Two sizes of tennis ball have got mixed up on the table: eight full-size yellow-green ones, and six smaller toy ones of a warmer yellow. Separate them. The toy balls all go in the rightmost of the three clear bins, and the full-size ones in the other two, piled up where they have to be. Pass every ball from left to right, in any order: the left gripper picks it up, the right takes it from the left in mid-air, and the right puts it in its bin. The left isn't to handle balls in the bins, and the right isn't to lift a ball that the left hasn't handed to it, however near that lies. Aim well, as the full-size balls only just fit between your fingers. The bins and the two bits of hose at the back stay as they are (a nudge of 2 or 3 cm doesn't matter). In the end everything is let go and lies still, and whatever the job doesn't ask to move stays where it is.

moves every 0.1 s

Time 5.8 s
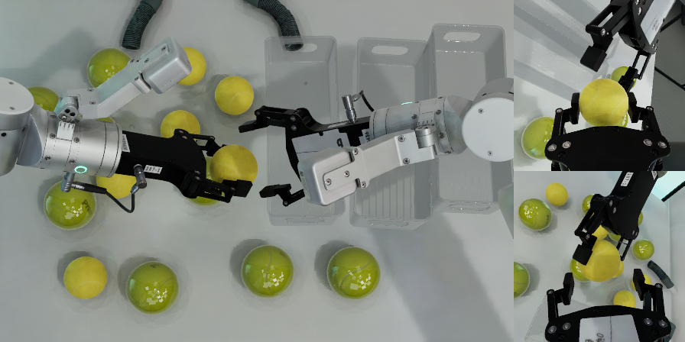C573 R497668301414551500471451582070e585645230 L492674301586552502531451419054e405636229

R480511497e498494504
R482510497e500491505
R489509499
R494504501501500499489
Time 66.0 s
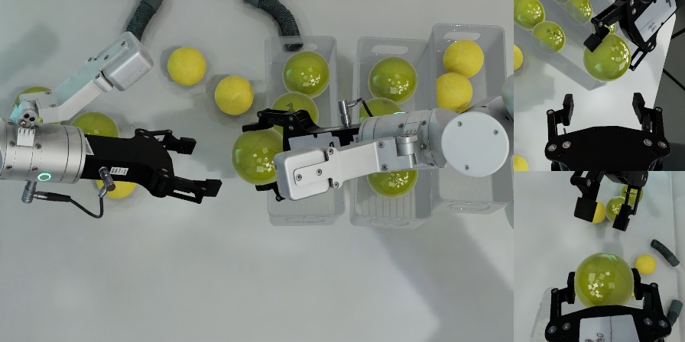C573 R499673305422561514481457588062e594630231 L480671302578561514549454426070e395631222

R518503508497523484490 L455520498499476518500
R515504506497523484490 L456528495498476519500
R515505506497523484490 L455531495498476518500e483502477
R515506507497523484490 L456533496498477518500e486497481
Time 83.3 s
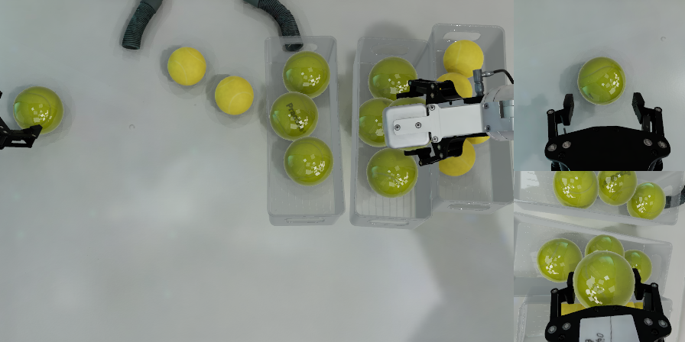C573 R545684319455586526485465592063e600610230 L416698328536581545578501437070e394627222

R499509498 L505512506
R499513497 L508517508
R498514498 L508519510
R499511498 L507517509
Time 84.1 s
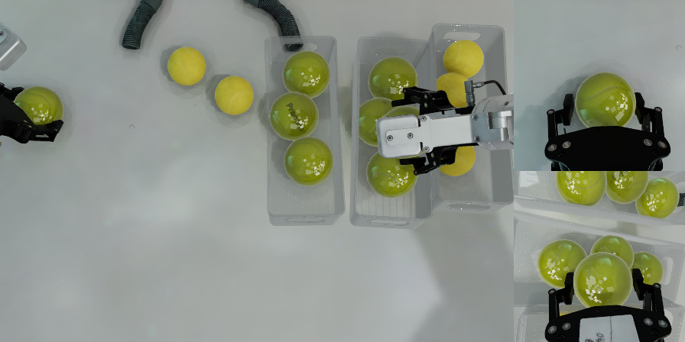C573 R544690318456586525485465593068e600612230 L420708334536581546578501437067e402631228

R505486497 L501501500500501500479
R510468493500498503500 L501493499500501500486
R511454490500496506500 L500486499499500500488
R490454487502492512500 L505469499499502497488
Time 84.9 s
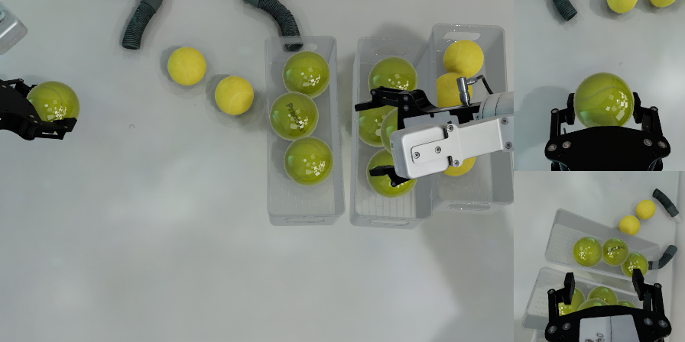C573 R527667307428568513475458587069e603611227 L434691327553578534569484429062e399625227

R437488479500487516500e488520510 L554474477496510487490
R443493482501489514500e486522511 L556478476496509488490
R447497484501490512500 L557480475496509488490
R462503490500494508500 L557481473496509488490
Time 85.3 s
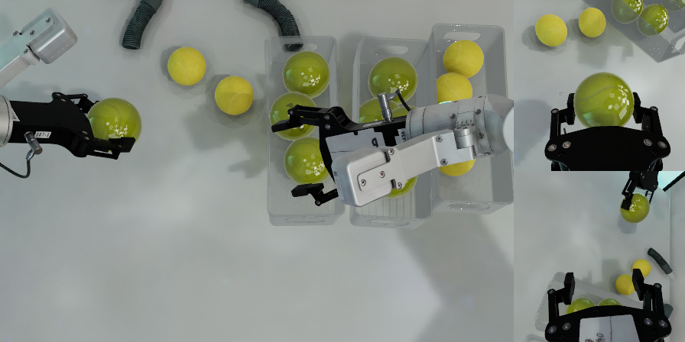C573 R505665300416554502471451582069e598617231 L457683317569569522555469422062e398626227

R476505496499497504500 L557481473495509488490
R491503499 L558482473495509489490
R496500499 L560483473496509489490e509514504
L555486476496508490490e510516504
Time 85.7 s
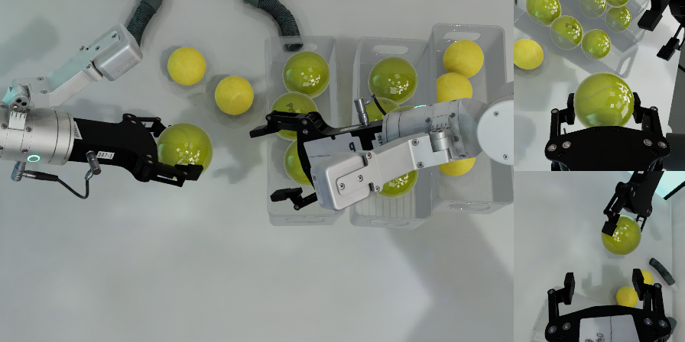C573 R501666300415552500470451582069e595619233 L479676307580559508540457419062e400629228

L549488478496507490490
L534492485498505493490
L522496491499503496490
L510498497
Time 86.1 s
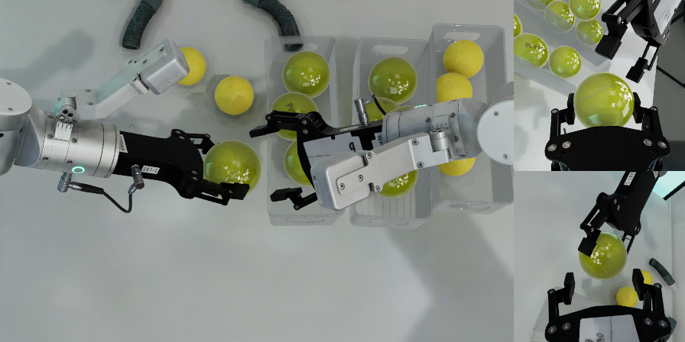C573 R501666300415552500470451582069e595619233 L491675301585553502532452418062e404632229

L505497499
L501497500
L501497500
L501497500
L500497500
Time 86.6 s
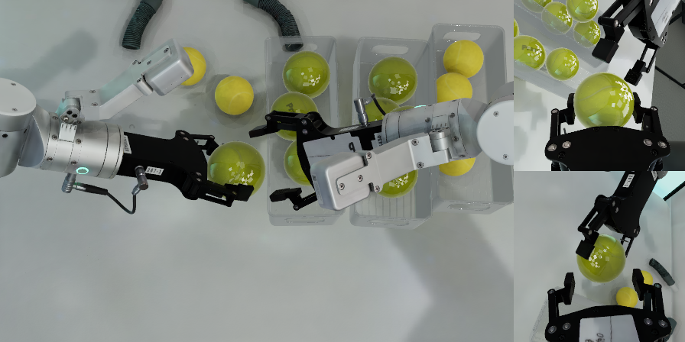C573 R501666300415552500470451582069e595619233 L492674301585552502531451418062e404633229

hold
hold
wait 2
R495504500
R489507500
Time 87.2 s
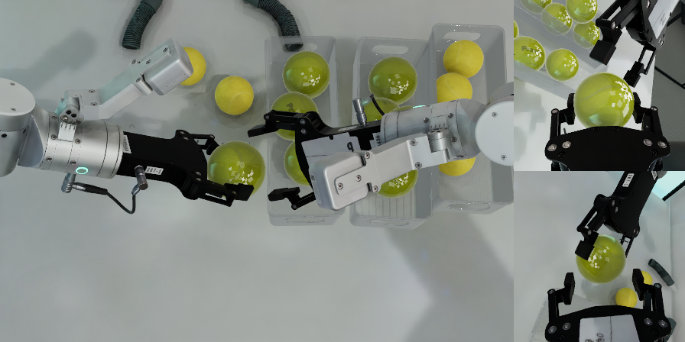C573 R500666300414552500471451582069e595619233 L492674301586552502531451418062e404633229

R483512499
R481514499
R484513499
R487511499
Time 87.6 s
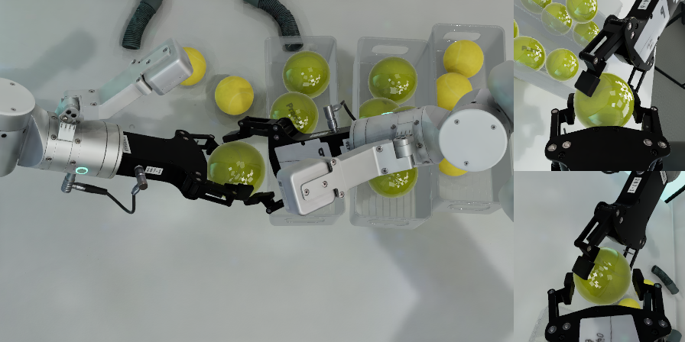C573 R493670300414551500471451582069e591621235 L492674301586552502531451418062e404633229

R492508500
R495506499
R498503500500500500480
R500503500500500500480
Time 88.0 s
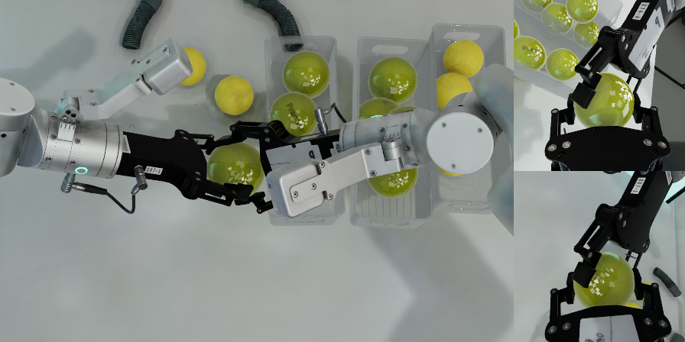C573 R491672299414551500471451582063e590622235 L492674301585552502531451418062e404633229

R500502500500500500486
R500502500500500499487
R501502500500500499487 L501500500500500500514
R501501500500500499487 L501500500500500500509
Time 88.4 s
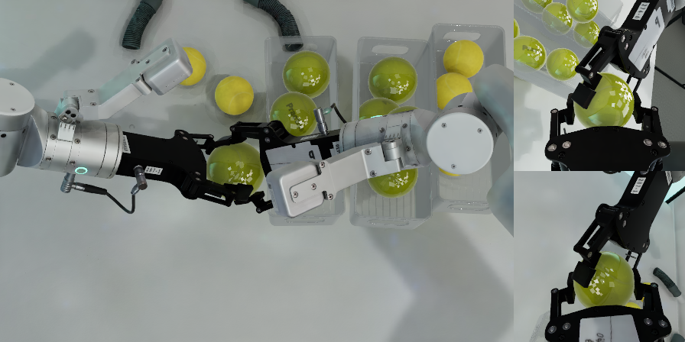C573 R491672299414552500471451582062e590622235 L492674301586552502531451418066e403633229

R508501503 L495496500500499500507
R514498506499500499490 L488494500
R523499510495506492490 L478491505500492503500
R527499511491511485490 L472490509501484506500
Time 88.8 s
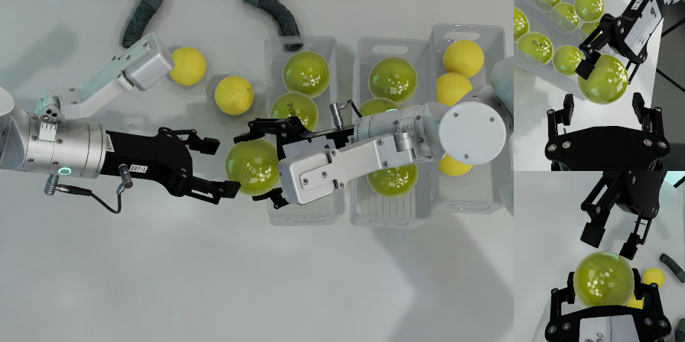C573 R498674302419559501471459587062e590620235 L487671302584554509539452421070e400632226

R523500505488513480490 L475499516501478508500
R519503500487514478490 L482511520501475510500
R515504497486514478490 L489519522500475510500
R514505496486514478490 L491521524500475509500e504516497
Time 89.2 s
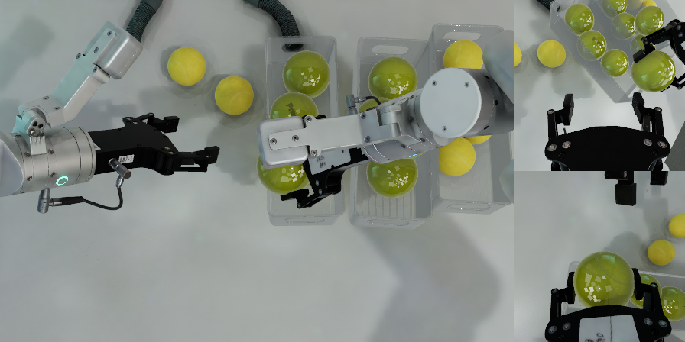C573 R506677302443582501483486598062e589611237 L478675312566564538571461442070e396638221

R512510498488513480490e479487510 L494524527500475509500e510514502
R511516499489512481490 L494525528501475510500
R506518499492508488490 L496525528500476509500
R501516500496504494490 L496525529500476509500
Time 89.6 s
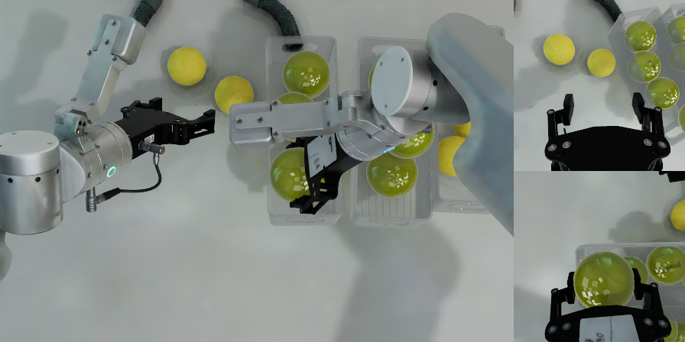C573 R509683301462592496496502600062e581608240 L474684325538571559592473473070e404644223

R501509500498502497490 L496527531500475509500
R500504499 L496529531500475509500
L498531529500479508500
L499531528500482507500
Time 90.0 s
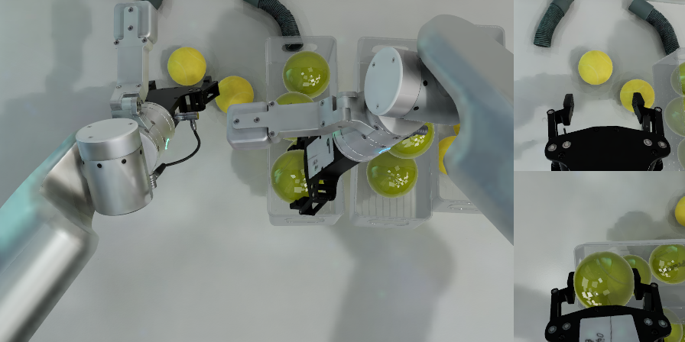C573 R510685301463593496497503600062e579609241 L471695338508574567599485505070e418648230

L499523521500488505500
Re499492500 L500515514500493503500
Re499492500 L499506507500497502500
R501498502 L500502503
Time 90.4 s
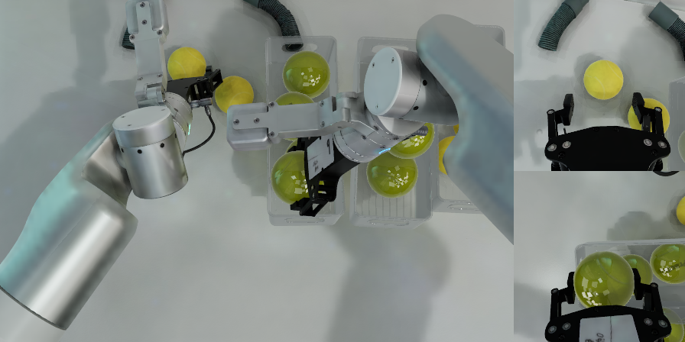C573 R510685301464593495497504600062e579607241 L471701343499574567598488514070e427648233

L500499501
hold
hold
hold
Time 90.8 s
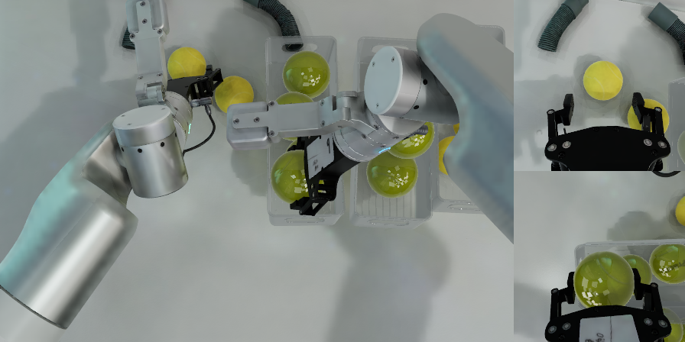C573 R510685301463593495497504600062e579607241 L471701343499574567598488514070e427648233

hold
hold
hold
R500506500 L501505505
R500512500 L501510510
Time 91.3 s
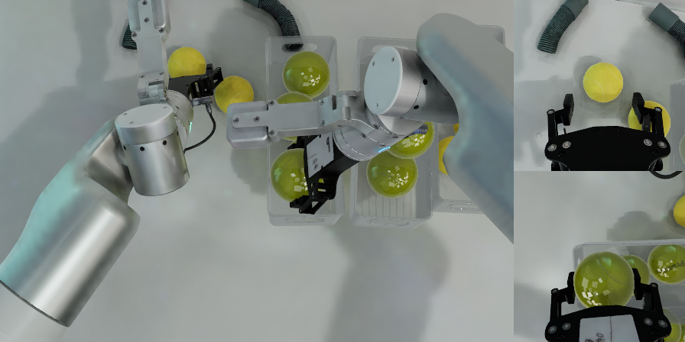C573 R509686302463593496497503600062e578607241 L472702344499574567598489514070e429648234

R501517498 L501515513
R501519498 L500517515
R501514498 L500515513
R500509498 L499511511
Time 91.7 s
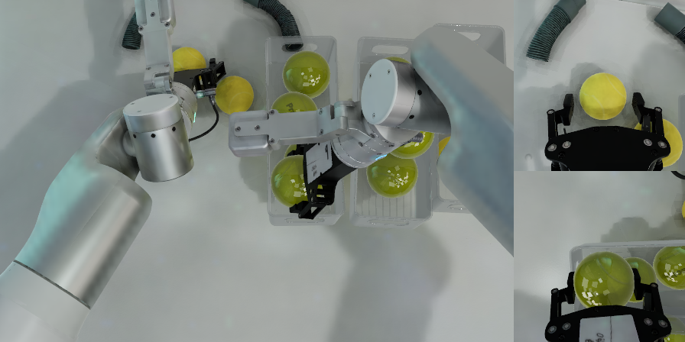C573 R510691302463593496497503600062e578610241 L472708349499574567598489514070e435646236

R500504499500500500514 L499506507500499500491
R500503499500500500508 L499504504500499500491
R503496499500500500506 L500502502500500500472
R505490499 L500500501500500500477
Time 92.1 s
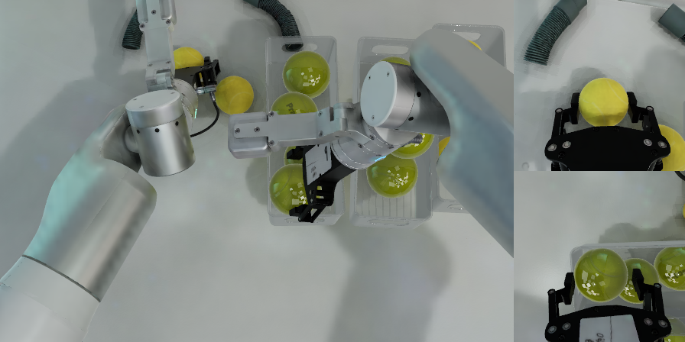C573 R510690301463593496497503600068e579609241 L472709351498574567598489514054e437645237

R510472501502498503500 L500492501500500500485
R513458502503497505500 L501485500500501500486
R509455503508493512500e530483486 L502470498500507497486
R501461501512488518500e534492483 L501459496500512494490
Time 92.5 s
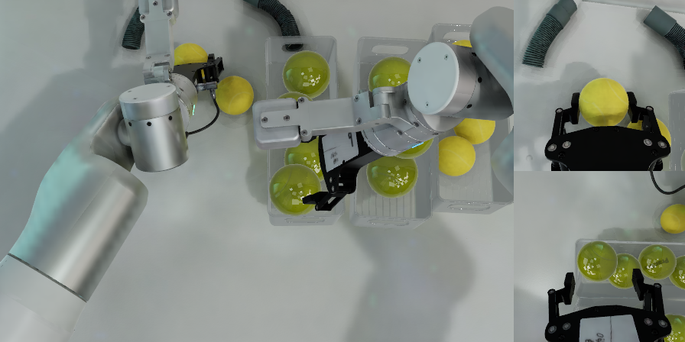C573 R512675302452588499488494599068e587605237 L474702349505575566599487507054e432644237

R498473498513487520500 L501459488501519492490
R493480497513487521500 L506466479501524490490
R489486495513487521500 L506475469500525490490
R488488495513487521500 L507478466499525491490
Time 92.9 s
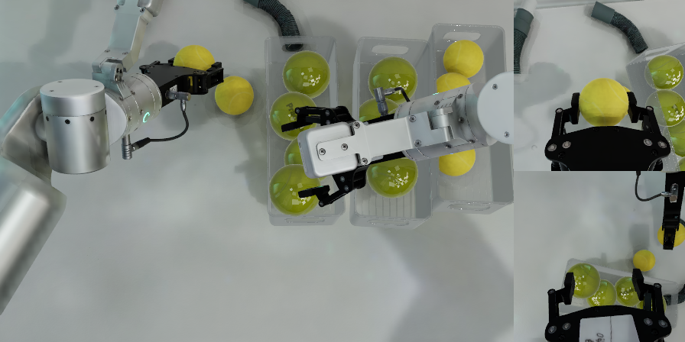C573 R508666301427569503474468591068e596609232 L478689339538572558592473473054e415640233

R485493496511488519500 L509480463499526491490
R484499497509490516500 L508480463500525491490
R484505498506493510500 L508482461500525491490
R485508499503496506500 L509482460499525491490
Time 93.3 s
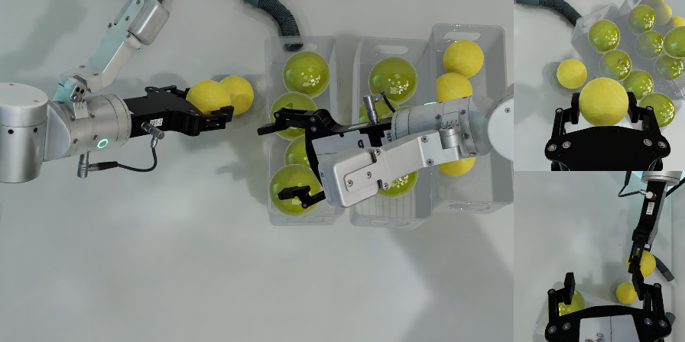C573 R502665300415553500470452582068e596615232 L484681323567565537571461441054e405635229

R491505499501498503500 L510482460499525491490
R498504499 L511482461500524491490
L511487464500522492490
L512490467499520492490
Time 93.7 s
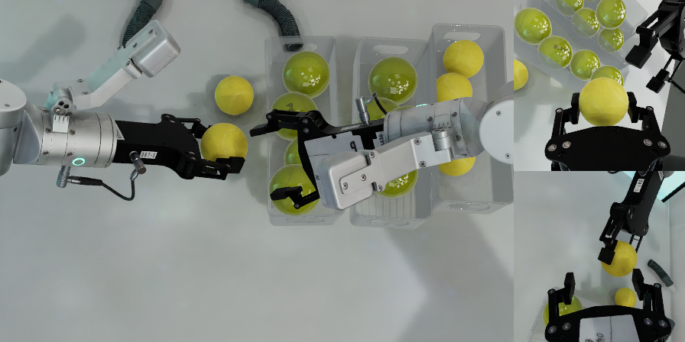C573 R501666300414551500470451582068e595617233 L489674307583555510541453422054e402630229

L510495477499513495490
L509499485500508497490
L505500493500504499490
L502500498
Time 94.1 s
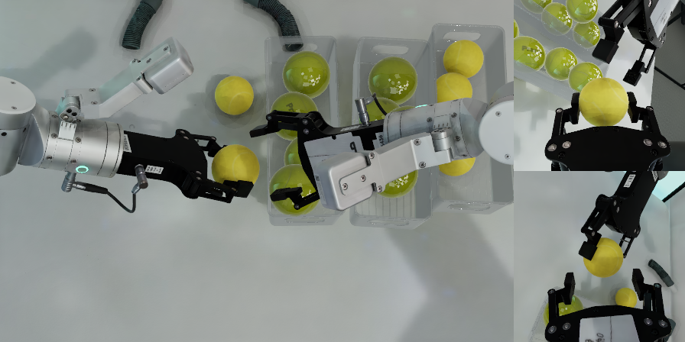C573 R501666300414551500470451582068e595617233 L492674301585552501531451419054e404630230

hold
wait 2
R494503500
R488505501
R482508500
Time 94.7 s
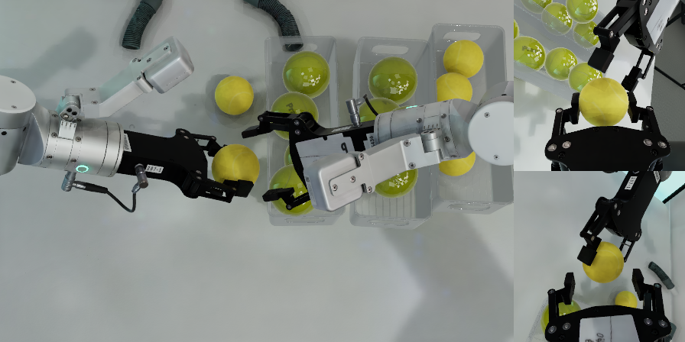C573 R498667300414551500470450582068e593617234 L492674301585552501531451419054e404629230

R481511500
R484511500
R487510500
R492506500500501499491
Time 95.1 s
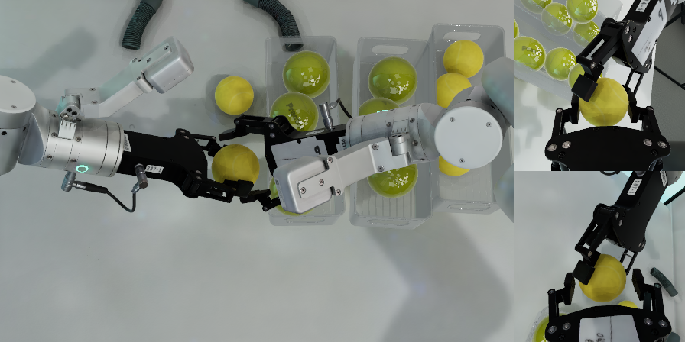C573 R492670300414551500470450582067e590619236 L492674301585552501531451419054e404629230

R495505499499501499491
R498502499499500500472
R499501500500500500477
R500501500500500500485
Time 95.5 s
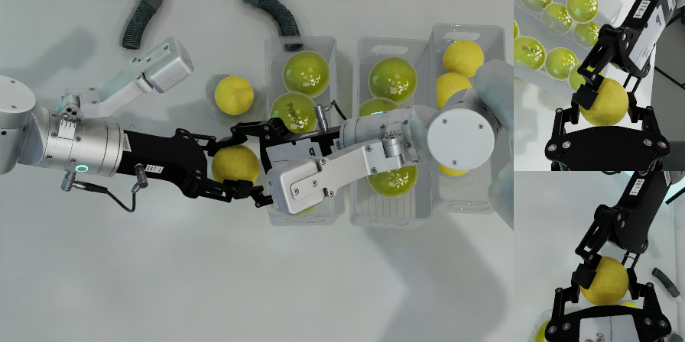C573 R491671300414551500470451582054e589619236 L492674301585552501531451419054e404629230

R500501500500500500485
R500501500500500500485 L500500500500500499518
L500500500500500499518
R508500503 L494497500500500500514
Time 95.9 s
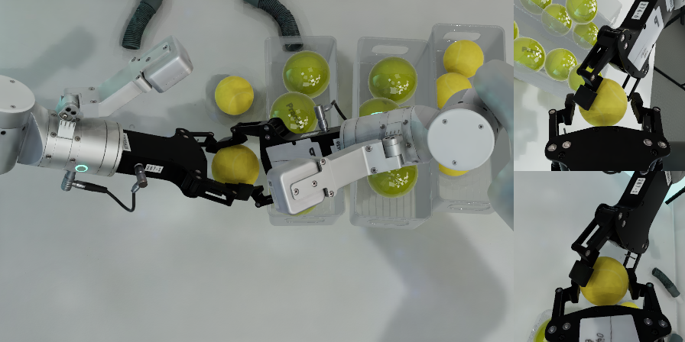C573 R491671300414551500470451582054e590619236 L492673301586551501531451418068e403629230

R515498506500501499490 L487493500
R533493515501505496490 L475495509505495506500
R547487521501508493490 L468499518510492512500
R560487526502511490490 L476515531513490515500
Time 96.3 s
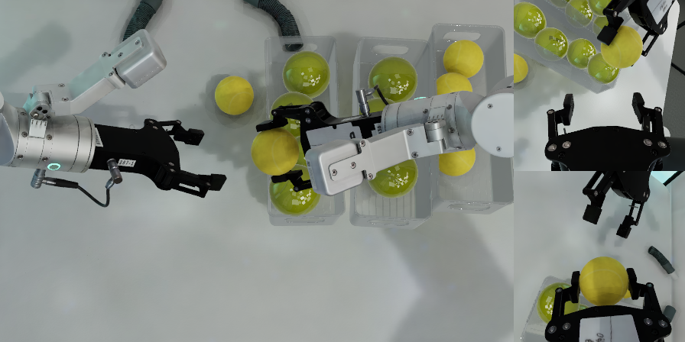C573 R505669306418558506473453584054e594616233 L482674307579560513542462418070e400627228

R564490527503512489490 L489530543514489516500
R567495527503512489490e520494486 L498541544512490516500
R567499527502512489490e515498488 L500545543511490515500
R566502528502513490490 L505545539510492513500
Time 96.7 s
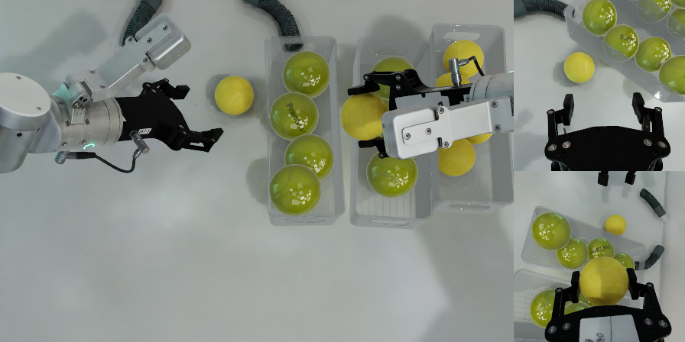C573 R531669316431569520479454586054e601613229 L479688326560571536561490421070e406630232

R566507527502512490490 L510544534508493511500
R566513526502511490490 L511533522505496507500
R566519526502511490490 L510523512502498504500
R554529521502510491490 L504511506
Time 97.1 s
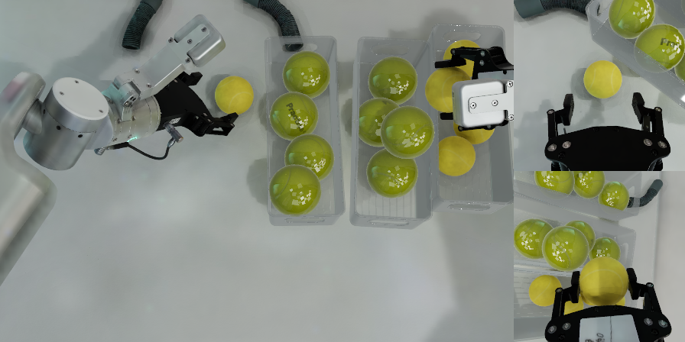C573 R557675327446577533486453587054e602613228 L483699334551574544565500424070e416634236

R541539516501509492490 L503505501
R521535506499505495490 L500502500
R508525501499503498490 L500502499
R501512500 L500502499
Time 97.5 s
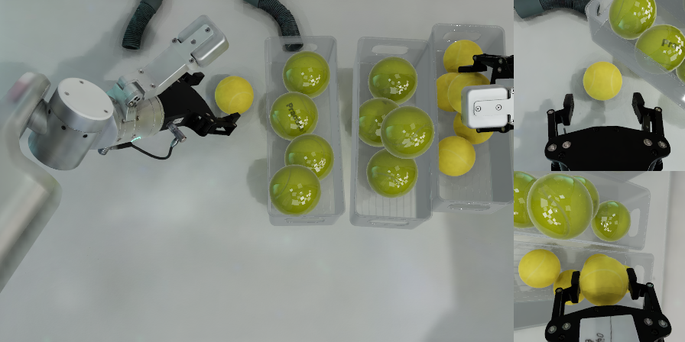C573 R565686330453580536489454588054e600616229 L483700335550574544566501425070e417634236

R500505500 L500502499
hold
hold
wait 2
R501506500 L504505503
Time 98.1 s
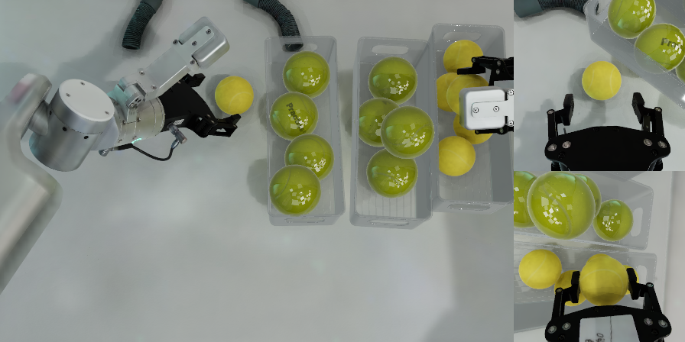C573 R565687330453580537489454588054e600617230 L483700335550574545566501425070e418634236

R501512500 L507511507
R500517499 L512516508
R500518499 L513517508
R500513500 L512515507
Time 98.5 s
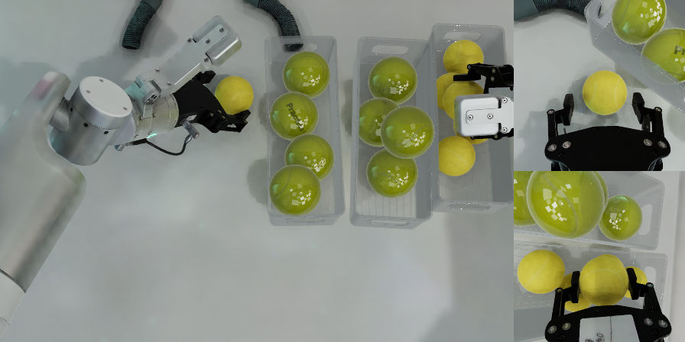C573 R565692330453580537490454588054e599619230 L486705338550574545566501425070e424636238

R500508500 L510513506
R500503500501499500514 L506508504500500499491
R500501499501499500509 L504504501500500499491
R504494497500500500506 L502502500499500500472
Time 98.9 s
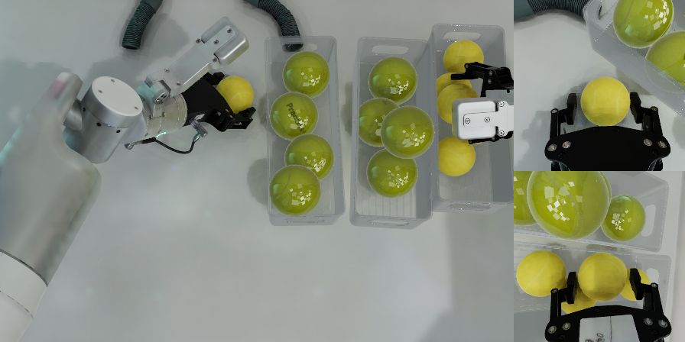C573 R565694330453580537489453588063e599620230 L489709340551574545566501425058e429637239

R507487495 L502500500500501500477
R508467488500497503507 L502492500500501500485
R506452481499494506507 L501485500500500500486
R482453478500491509505 L500466501499501498486
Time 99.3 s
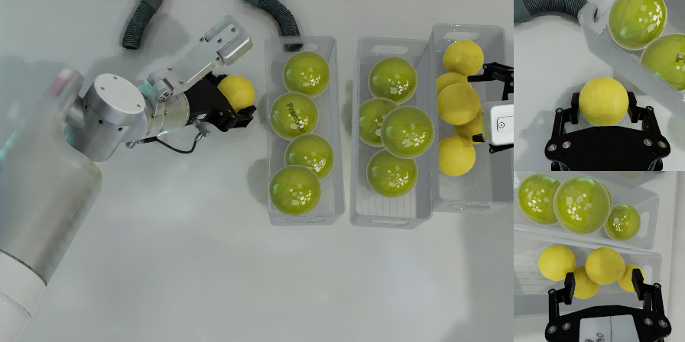C573 R566682323446578532486455588068e604616226 L490706339551574543565500424054e428635239

R455463477500488512500 L500450501499501497486
R437474473499487512500 L499438493496504493490
R437478475499489511500 L501435483493507489490
R435481475498489511500e498508502 L496444472491508487490
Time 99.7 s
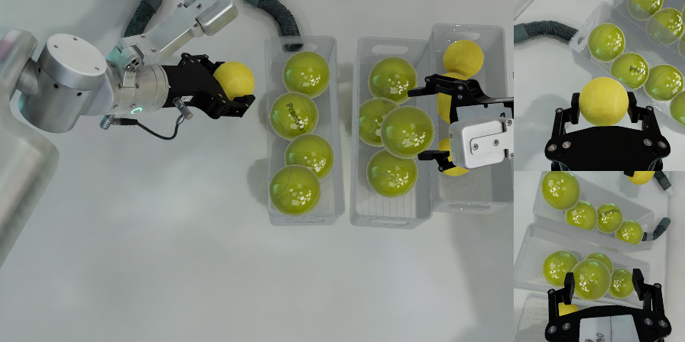C573 R543672313430569521480453586068e606614225 L490685333562571532558486420054e420628239

R435482476498489510500e494510505 L497452462490509485490
R432485475498489510500 L496466453488510484490
R432485475499489510500 L497473449488511483490
R436490477499489510500 L500488451489509486490e476514483
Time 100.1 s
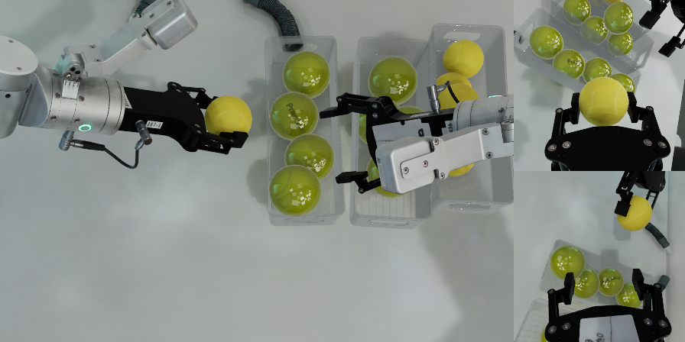C573 R517666304419558508474452584068e602618228 L490672313580559511540461417054e409626234

R440494480498490509500 L504500453490507488490e481520483
R457501487499493506500 L508505466494505492490
R472503494500496504500 L507506479497503496490
R489503499 L505501491
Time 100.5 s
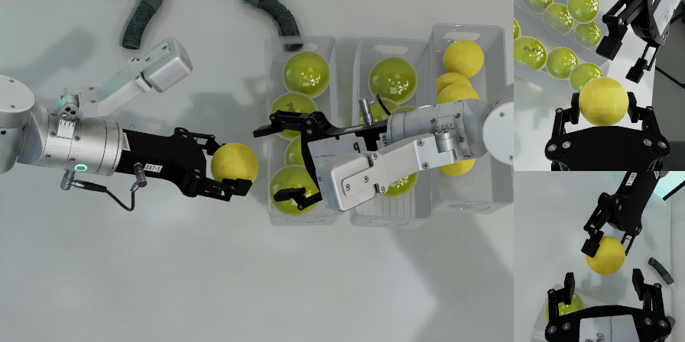C573 R501666299415552500470451582068e596621232 L492674301585552501531451418054e404631230

R496500499 L502499498
L500498501
L500498501
L500497501
L500498501
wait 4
R494504501
R488507501
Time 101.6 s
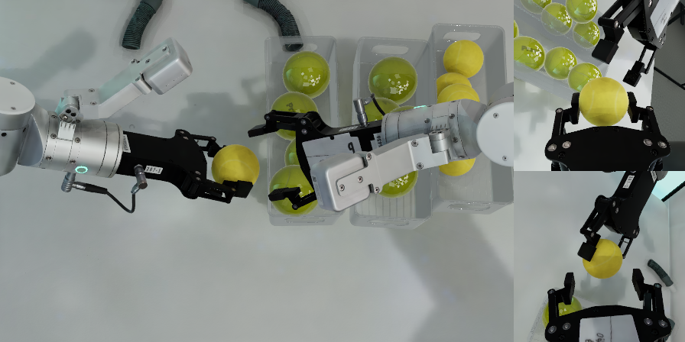C573 R500666300414551500471450582068e595621232 L492674301586551501530451418054e404632229

R482510500
R481512500
R483512499
R487511499
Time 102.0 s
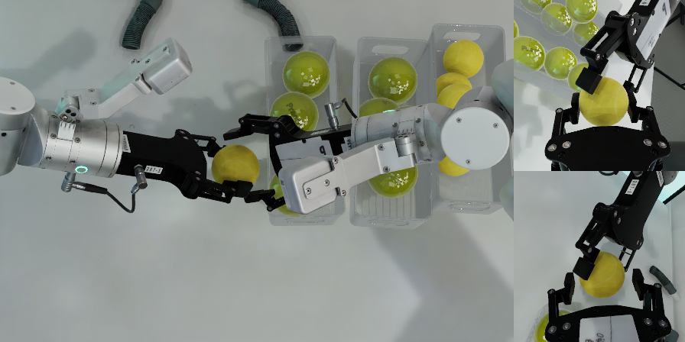C573 R493670300414551500471450582068e591623234 L492674301586551501530451418054e404632229

R492508499499500499491
R495506499499500499491
R497503500500500500472
R499503500500500500477
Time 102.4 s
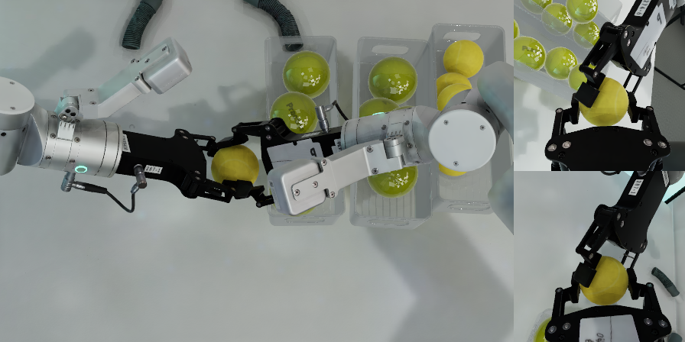C573 R491671300414551500471451582054e590623235 L492674301586551501531451418054e404632229

R499502500500500500485
R500502500500500499485
R500502500500500499485 L500499499500500500518
L500499499500500500518
